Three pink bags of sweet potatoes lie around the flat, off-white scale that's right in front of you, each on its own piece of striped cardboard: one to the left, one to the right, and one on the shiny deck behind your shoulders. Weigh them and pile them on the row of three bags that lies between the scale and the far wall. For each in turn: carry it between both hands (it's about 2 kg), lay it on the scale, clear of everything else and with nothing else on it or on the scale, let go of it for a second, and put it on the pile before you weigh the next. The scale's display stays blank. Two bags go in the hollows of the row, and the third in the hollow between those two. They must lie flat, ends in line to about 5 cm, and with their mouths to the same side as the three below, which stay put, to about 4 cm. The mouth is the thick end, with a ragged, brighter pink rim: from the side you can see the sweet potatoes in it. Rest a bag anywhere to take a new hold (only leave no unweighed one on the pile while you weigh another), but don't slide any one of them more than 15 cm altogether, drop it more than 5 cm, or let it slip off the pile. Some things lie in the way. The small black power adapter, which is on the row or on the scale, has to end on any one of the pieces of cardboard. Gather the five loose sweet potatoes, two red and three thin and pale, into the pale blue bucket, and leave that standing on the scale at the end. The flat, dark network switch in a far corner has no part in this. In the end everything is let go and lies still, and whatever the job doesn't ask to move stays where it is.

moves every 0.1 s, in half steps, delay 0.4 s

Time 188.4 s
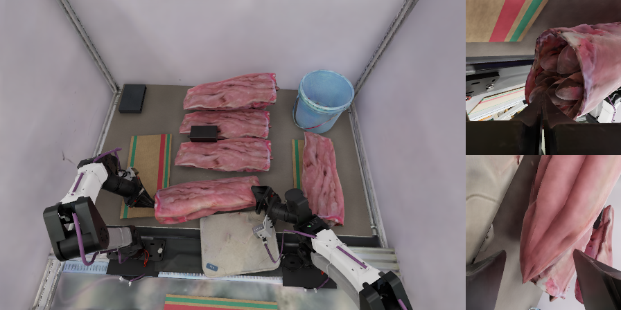C562 R523729331421547539459412523081 L433724320559580493566457561000

R482478497504492508500 L502498504
R482476497504490508500 L502498504
R486478495504488508500 L502498504
R490480490502486508500 L502498504
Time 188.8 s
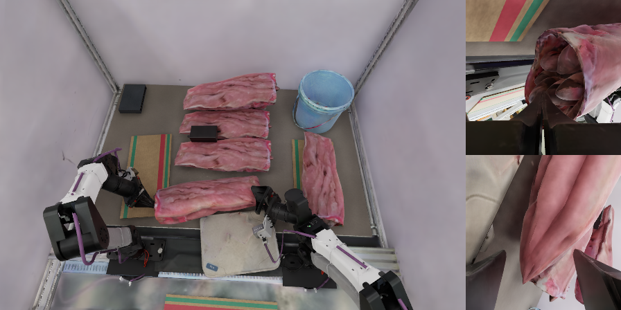C562 R523729331421547539459412523081 L433724320559580493566457562000

R496480494502488508500 L502498504
R502480500504490508500 L502498504
R500482500504492506500 L502498504
R500484500504494504500 L502498504
R498486500504496502500 L502498504
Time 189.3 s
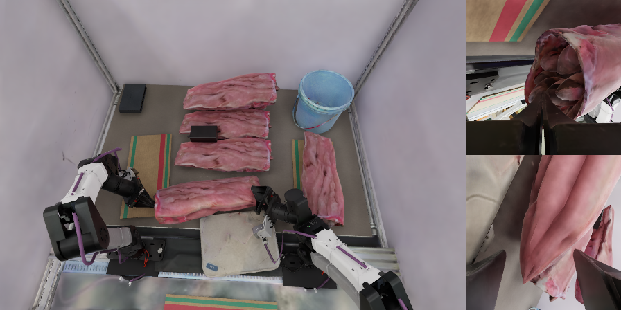C562 R523729331421547539459412523081 L433724320559580493565457562000

R498486500504496502500 L502498504
R498486502504496502500 L502498504
R498486502504496502500 L502498504
R498486502 L502498504
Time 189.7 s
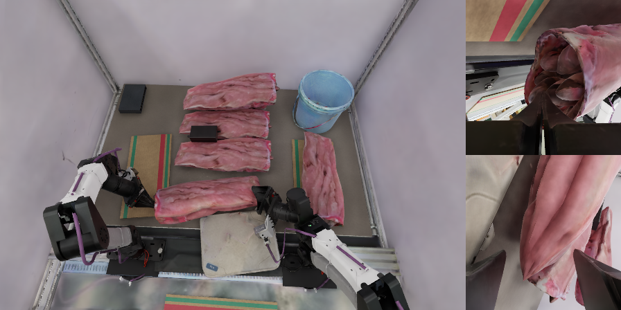C562 R523728331419546537460411523081 L433724320559580493565457562000

R498488502 L502498504
R498488502 L502498504
R498490502 L502498504
R498490502 L502498504
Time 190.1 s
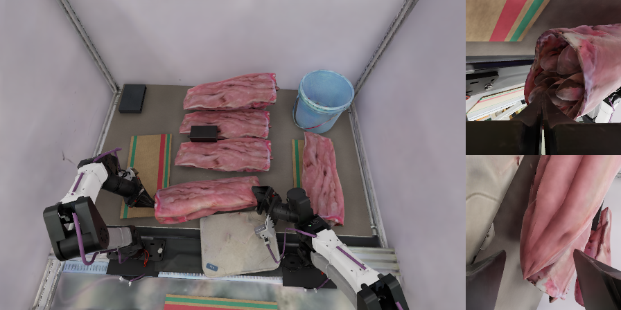C562 R523728331419546536460411523081 L433724320559580493565457562000

R498490504 L502498504
R498490504 L502498504
R498492504 L502498504
R496492504 L502498504
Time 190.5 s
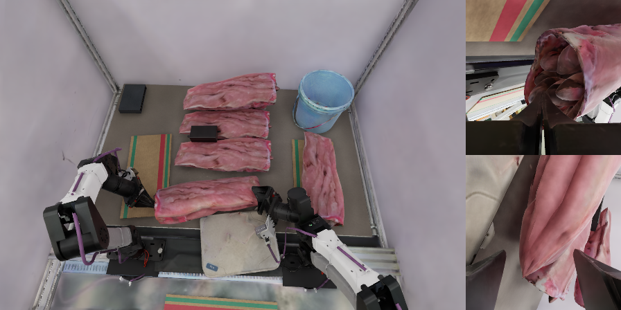C562 R523728331419546536460411523081 L433724320559580493565457562000

R496492504 L502498502
R498492504 L502498504
R498492504 L502498502
R498492504 L502498504
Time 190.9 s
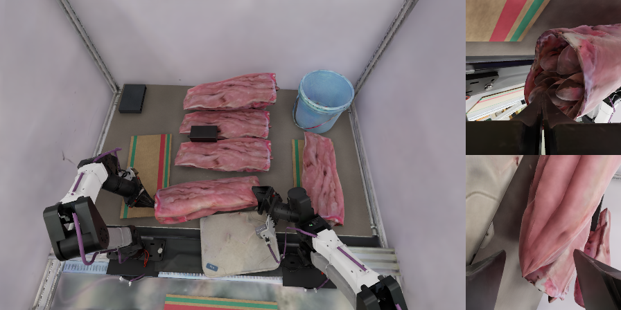C562 R523728331419546536460411523081 L433724320559581493565457563000

R498492504 L502498502
R498492504 L502498504
R496492506504504502500 L502498502
R494494508504508500500 L502498502
R490492506504504502500 L502498502
R484490503 L502498502
R482488501504498504500 L502498504
R480484499504496504500 L502498502
R480484499504494506500 L502498502
R482482499504494506500 L502498502
R482482497506494508500 L502498502
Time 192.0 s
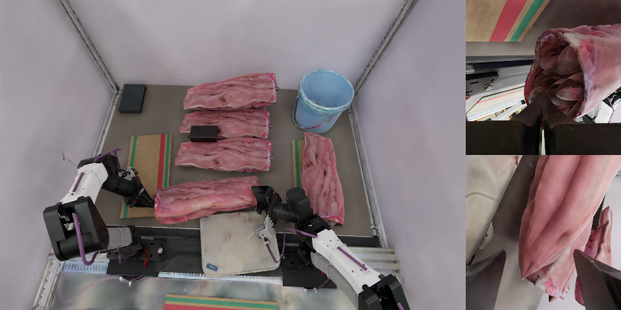C562 R523728331420547538459412524082 L433724320559581493565457563000

R482482497506494508500 L502498502
R482482497506494508500 L502498502
R482484497504494508500 L502498504
R482484497506494508500 L502498502
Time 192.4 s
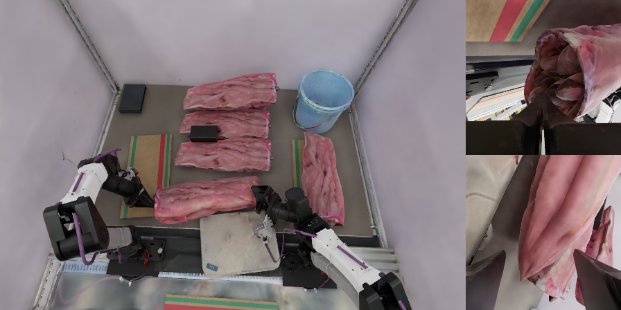C562 R523728331421548538459412524082 L433724320559581493565457563000

R482482497506494508500 L502498502
R482482497506494508500 L502498502
R482482497506494508500 L502498504
R482482497506494508500 L502498504
R482482497506494508500 L502498502
R482484497506494508500 L502498502
R455454478511474519500 L522484505501494486500
R430426459516456531500 L544470508499490472500
R413382444532438545467 L563448509496484458500
R398340427549420558467 L579424510493478442500
R395296431565416565474 L583408510491476438500
R383252432582412572489 L586392506487476433500
R384228427588412572491 L588376502485476429500
R384202425596412573491 L590358500482474427500
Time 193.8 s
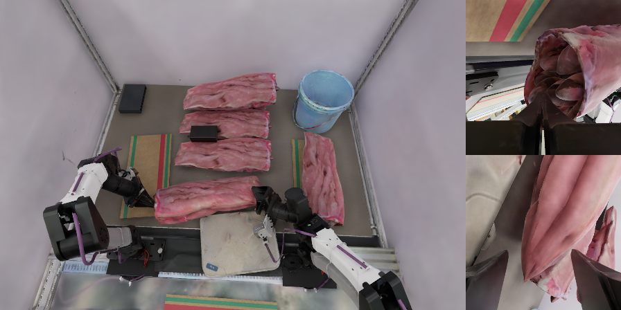C562 R524729331422549538458413525068 L433724320559581494565457563000

R386194419594412572492 L592348494482474425500
R388186415591412570494 L593338485480474423500
R390186411591414566494 L597332473478476419500
R393192407589416562494 L600328463476476415500
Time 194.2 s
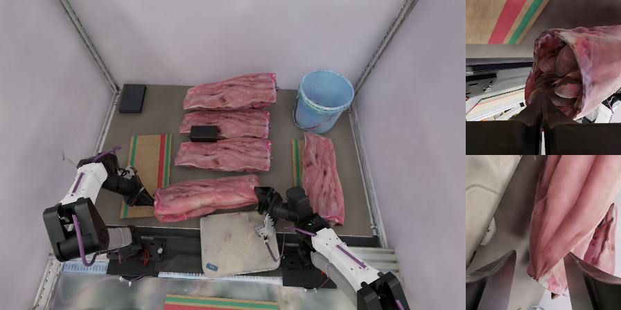C562 R524728332422548539458412525056 L433724322558581496565457563000

R395194407591422560504 L602338455476476411500
R397198407593428556500 L604346449478476407500
R402218409593438556500 L600364449487476402500
R404238413589448554500 L598380451495476400500
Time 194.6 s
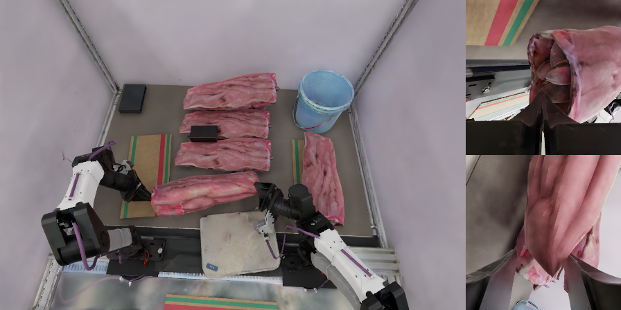C562 R524718334421543543461410518055 L431718325556583502565454560000

R408280412577462552500 L598400453497470394500
R412316416563476553500 L598414455501464388500
R412330414539488562500 L593412470501462386500
R412346412518496573500 L589412478498460382500
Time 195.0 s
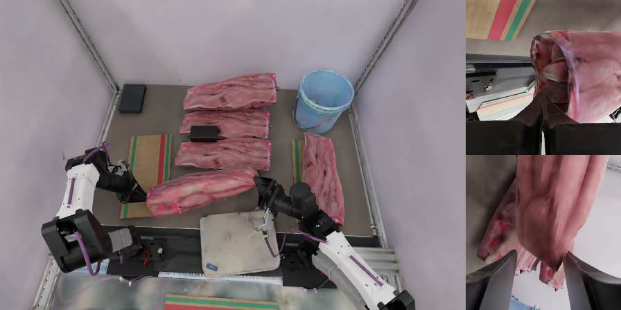C562 R522704335422537550460408505055 L429717323556583506565452559000

R405384402490502579500 L588400488490462382500
R399418397466508582500 L588386500482466383500
R397436393454510582500 L593370510480472381500
R397446393446514585500 L599350519478478381500
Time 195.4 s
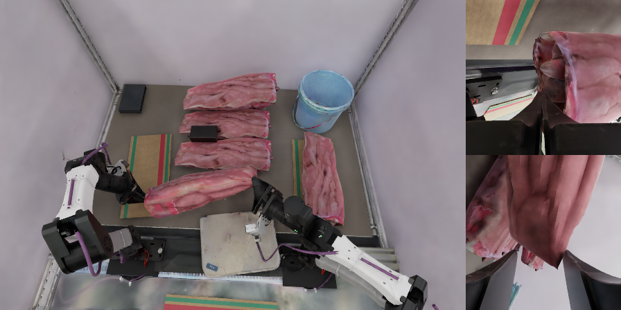C562 R520698330432532566456410498054 L428718323555583507568450554000

R401440395450514588500 L611330525476486377500
R405438394452518594500 L621312528476496375500
R413430398462514594500 L630304532480506373500
R421428400470514592500 L640296533484516371500
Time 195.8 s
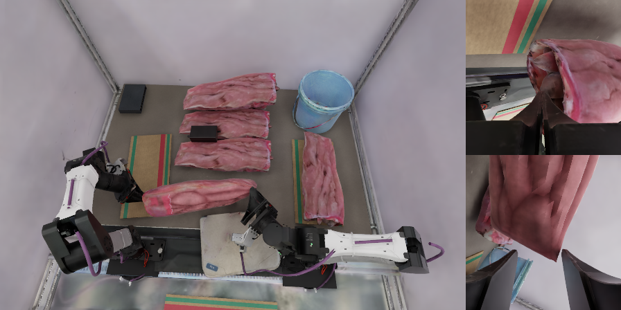C562 R519701322447534578457410509053 L426720325551585510571452551000

R429428403478504585500 L649300525481522365500
R441430407484500577500 L661302514479528359500
R454436410489492565500 L673304510479538353500
R466442416495488552500 L685308507481546349500
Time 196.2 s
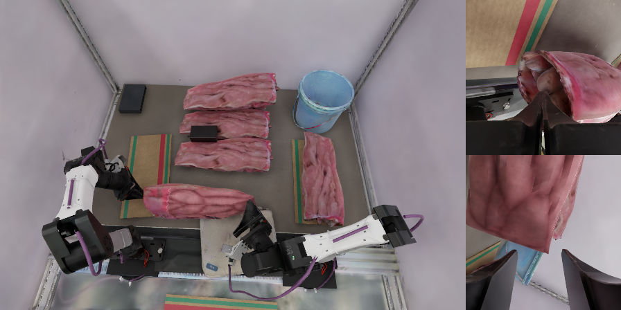C562 R516703312454535582460410516053 L424721329549586516572450548000

R480446425504488540500 L701312508483556345500
R495444440514492531500 L715318510485570345500
R502440458525498523500 L729324509483582349500
R500500500500500500500 L500500500500500500500
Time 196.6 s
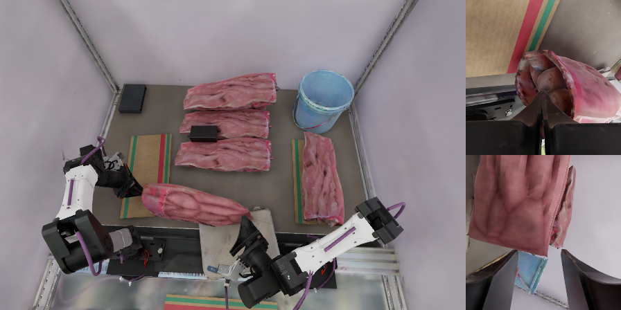C562 R510701298444535575468407519052 L423721331548586520573449546000

R500500500500500500500 L500500500500500500500
R505486518514506503500 L483512473494490510500
R517496529522508495514 L497498476492500506500
R530502545532510490500 L505500474490504500500
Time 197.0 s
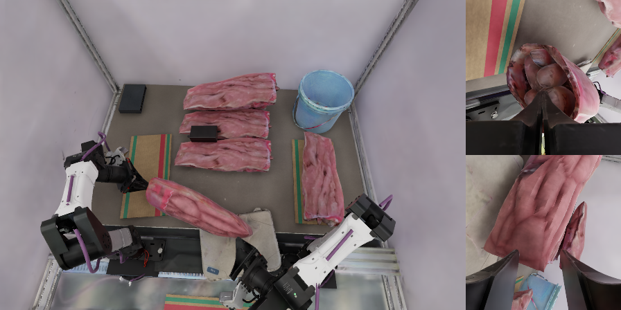C562 R506705283433548556464412532050 L429715337561576521566436539000

R532502550535512488496 L503500474490504502500
R535500552538512490487 L495504478492504506500
R535500554538512490490 L491508482494504508500
R535498554538514490500 L491508484496504508500
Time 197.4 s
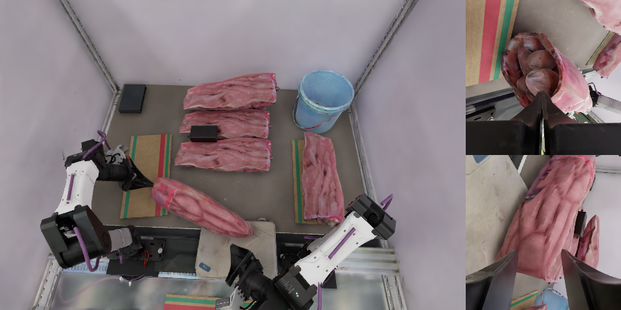C562 R502704278428551548467415542057 L429715337561576525564435541000

R535498552538512490500 L491506484496504508500
R530494549534512490500 L491506486496504508500
R524490539528510495500 L494504490498504506500
R515486529520508497500 L494502496
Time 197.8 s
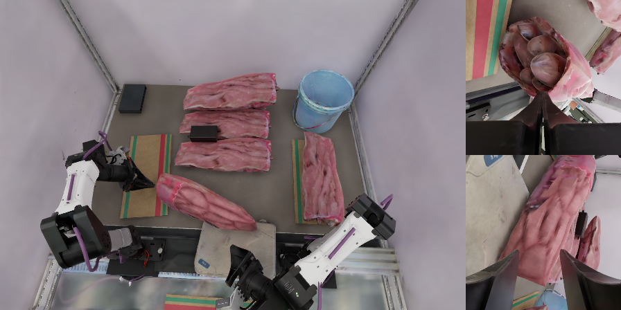C562 R502704278428551548467415541049 L430714336562575523563435543000

R509488520514506499500 L496502500
R505492512508504502500 L498500504
R502496506 L498500506
L498500506
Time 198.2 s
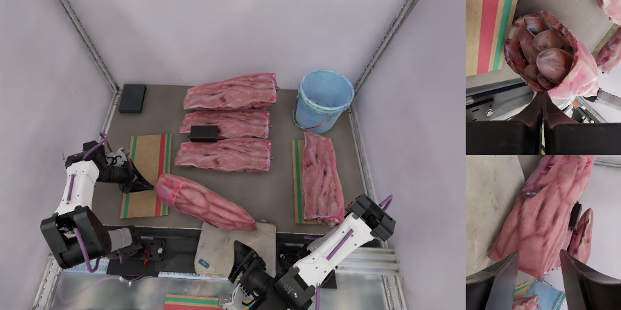C562 R505705282432548555464412532049 L430715334560577520566438543000

L498500506
L498500506
L500500506
L502496510504498498500
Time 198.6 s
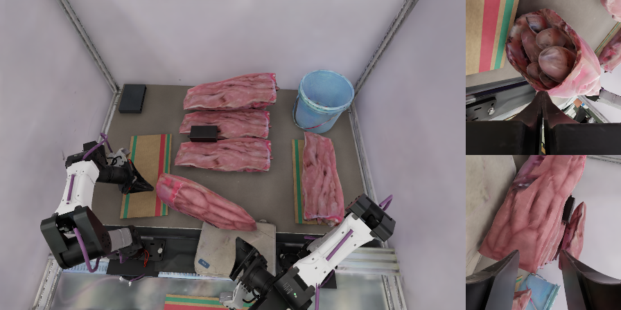C562 R506704284433546559464411529049 L430715334560578519566438543000

L507490518506496494500
L507486522506494492500
L507486520506494492500
L507488518506494492500
L507490514504496494500
L507492512504496494500
L507492512502496494500
L505492512502496494500
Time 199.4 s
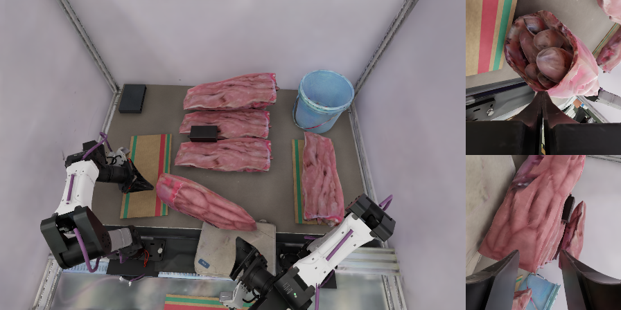C562 R506704284433545559465411529049 L430715334560577520566437542000

L504494510502496494500
L504494508
L502498504
hold
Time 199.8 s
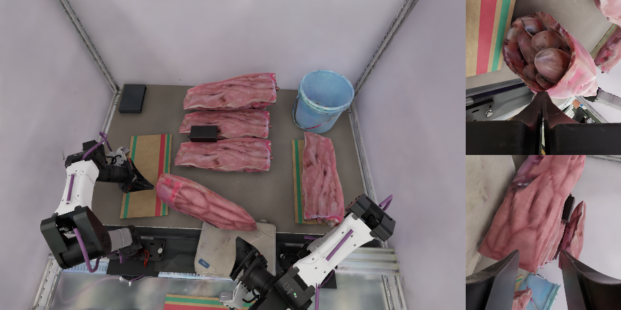C562 R506704284433545559465411529049 L430714335561576521565437542000

hold
R500498500
R500496500
R500494500
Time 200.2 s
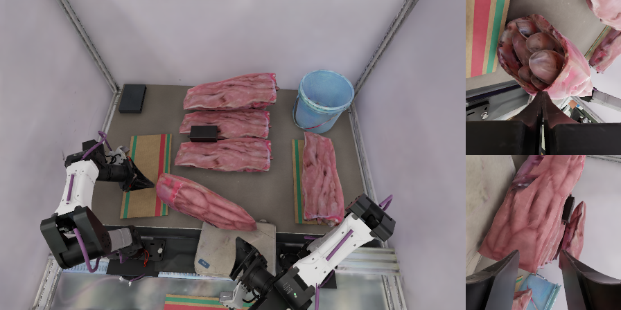C562 R506704284433545559465411529049 L431713336562575523563435543000

R500492500
R500492500
R500492500
R500492500
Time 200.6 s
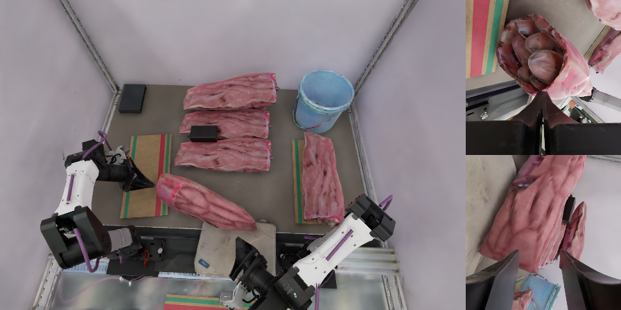C562 R506704284433546558465411530049 L431713336563574523562434543000

R500492500
R500492502
R500492500
R500492500
R500494500
R500496500
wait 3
R516512497482500495500 L496490510506502490500
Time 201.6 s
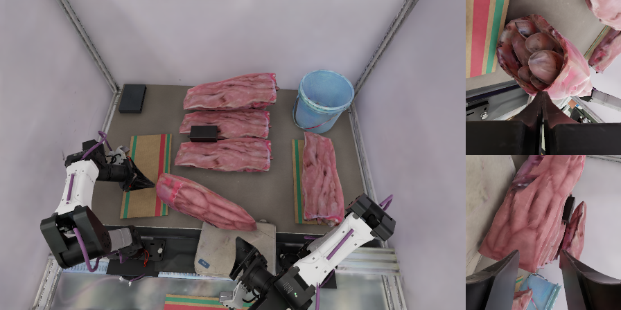C562 R506703284433546558465411530049 L431713336563574523562434543000

R534524494463500490500 L495482522511502479500
R550518492438498493500 L486492541517500471500
R562508489418498500500 L479504555522496467500
R560500493404498509513 L486536547516496461500
R554500495399496513513 L494564538510496457500
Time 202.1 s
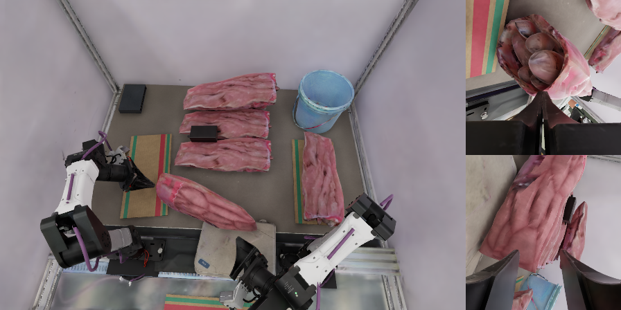C562 R508704284433550556464413534049 L430714337564573523561433543000

R543514512403502523524 L507566520504498462500
R531526519409506530515 L514556503500498468500
R517554521420512534522 L510524502507498480500
R501568518424514540512 L506502504511498487500
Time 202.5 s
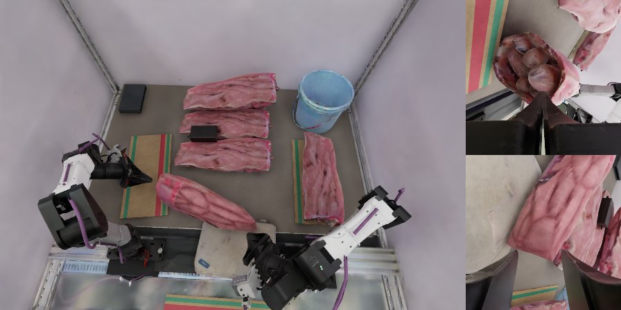C562 R516702285431562536470430564057 L427717343573563527549424543000

R484566507430512545509 L504496502510498492500
R474554501436508553500 L504496500506498494500
R468532494452498550500 L506496496504498494500
R468516494466494542500 L506496496504498494500
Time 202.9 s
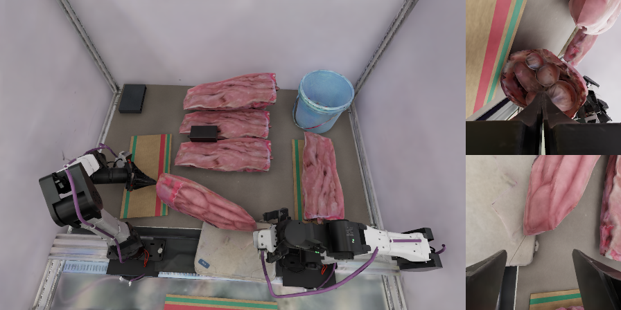C562 R526706296427563527501462593083 L428726344581553525538420546000

R465498488483484531500 L504496496502500494500
R467494484493480522500 L502496498
R473498487497482514500
R480502493498486510500
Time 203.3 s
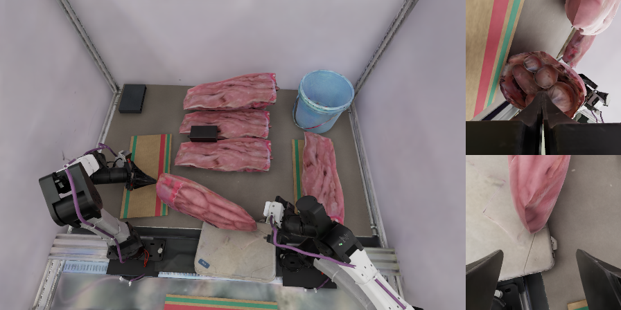C562 R529717301422557527529495596087 L428726344581551527537418544000

R482506495498488508500
R484506497498490506500
R486506499500492506500
R492502500500494504500
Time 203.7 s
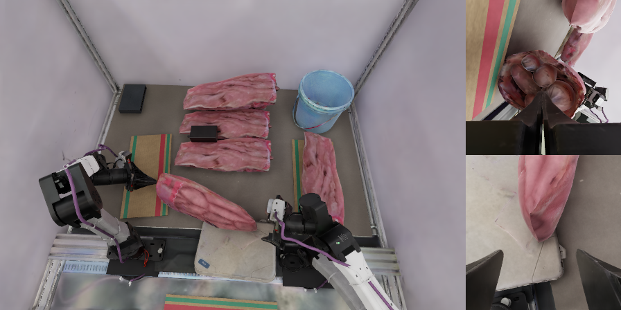C562 R527716300417551521526503596087 L428726344582549528535417543000

R494500502
hold
hold
hold
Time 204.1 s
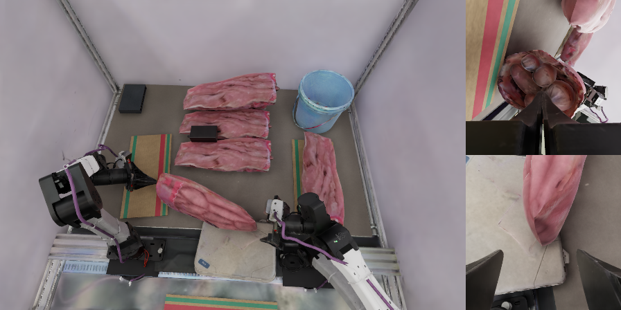C562 R525717299415549518523504597087 L429726344582549528535417543000

hold
R504502500
hold
hold
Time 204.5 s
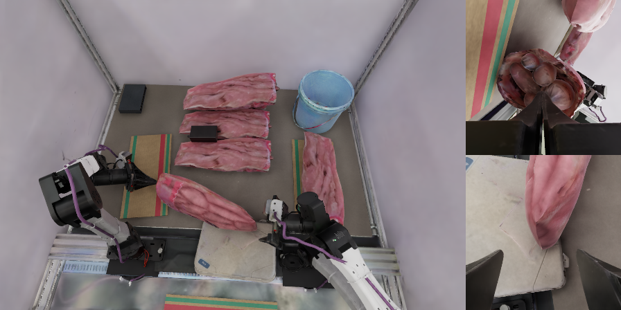C562 R525716299414548517521504598087 L429726344583549527535417544000

R502502496
R502502496
R502502496
R488494505504496506500 L504506502
R473486513509492512500 L508510500502504500500
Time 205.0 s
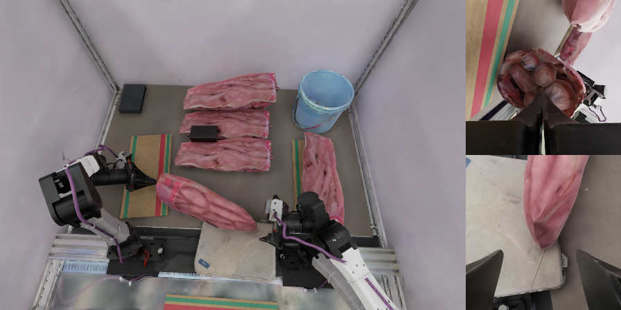C562 R525716300414548517521503598087 L429726344583549527535417544000

R461488518511488516500 L518516495500506500500
R453488520511486517500 L524520491498510498500
R451490520509486520500 L529518487496510496500
R451490520509486520500 L531516482494510494500
R455492520507488518500 L525512483496506496500
R459494518507488514500 L521508485496504496500
R467490512505490512500 L517506489
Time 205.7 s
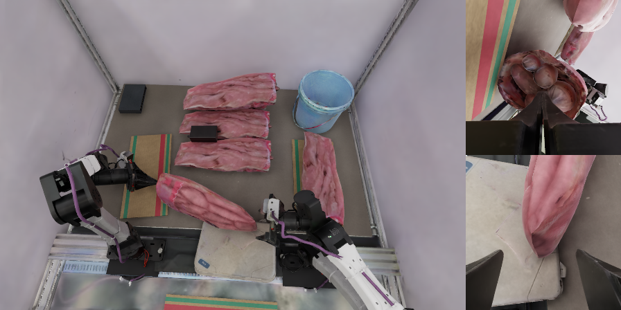C562 R520718302411544513515502599087 L430727344584549524536417543000

R472488509506492510500 L514506491
R479482511508496510500 L512506491
R483480513510500508500 L510504494
R487480515510502508500 L510504494
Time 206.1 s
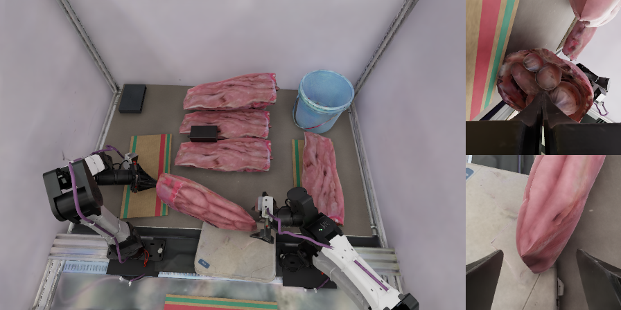C562 R516720303409541507509504599088 L432728342585549521536418544000

R489480515510502508500 L510504494
R491482516510504508500 L510504494
R491482516510504508500 L506502496
R491482516510504506500 L502498500
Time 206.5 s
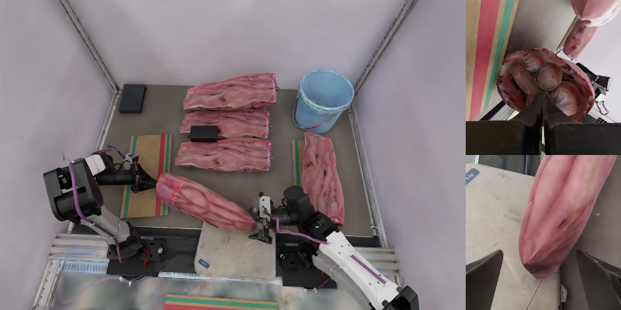C562 R514720302408540504507505600088 L433728342585549521536418544000

R493482516510504506500
R493482516510504506500
R495486514508504504500
R498490510506502502500
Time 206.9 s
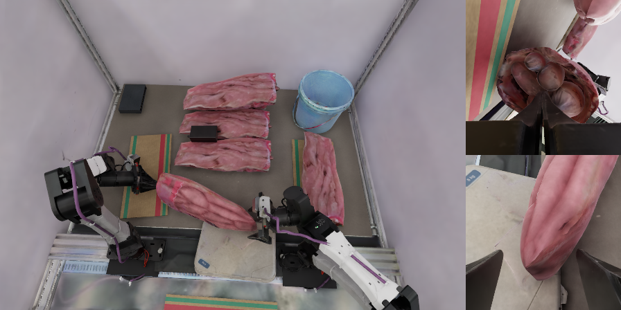C562 R514720302408539504507505600088 L434729341585548520536418544000

hold
R504504494
R504506492
R504506492
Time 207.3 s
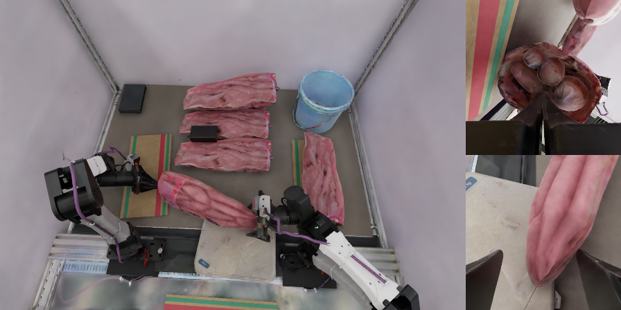C562 R513717305407536508508499600088 L434729341585548521535418544000

R504506492
R504504492
R504502494
R502500496
hold
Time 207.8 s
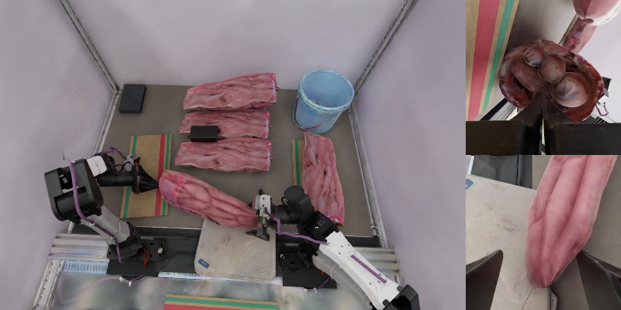C562 R513717305407536509509499600088 L434729341585548521535418544000

hold
hold
hold
R499490526504496508500 L517490487492502492500
